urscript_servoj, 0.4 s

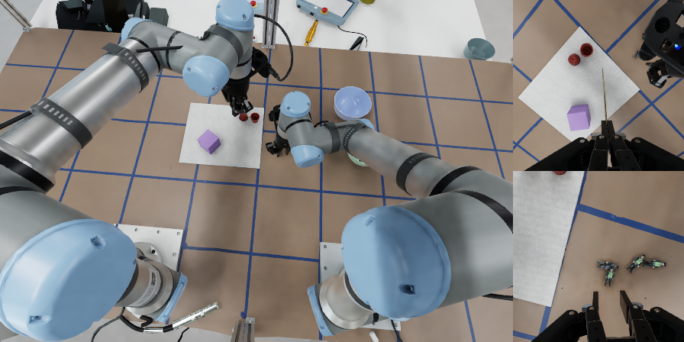R joints 108 -73 117 -134 -90 0, 442 -88 42, 0 0 -100, 31 -95 0, 31. L joints -109 -101 -91 -82 92 25, 478 82 240, -6 6 -100, -70 -72 0, 2. Camera 60 -9 883, 33 2 -94, 8 -100 1
servoj([1.8858, -1.2803, 2.0378, -2.3425, -1.5768, 0.0013]) # right
rq_move(166) # right
servoj([-1.8981, -1.7561, -1.5837, -1.4390, 1.6084, 0.4443]) # left
rq_move(249) # left

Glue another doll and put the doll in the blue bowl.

servoj([1.8806, -1.2823, 2.0379, -2.3403, -1.5767, -0.0056]) # right
rq_move(168) # right
rq_move(255) # left
